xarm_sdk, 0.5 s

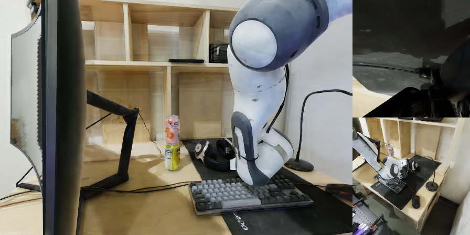R 721 -20 43, 72 -28 -64, 33 94 -4, 15. Camera 11 383 351, 98 -15 -16, -15 -99 0
arm.set_servo_cartesian([720.8, -20.0, 43.4, -176.1, 50.3, 163.8])
arm.set_gripper_position(143)

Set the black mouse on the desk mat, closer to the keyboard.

arm.set_servo_cartesian([718.4, -20.6, 43.3, -176.3, 49.7, 163.7])
arm.set_gripper_position(435)
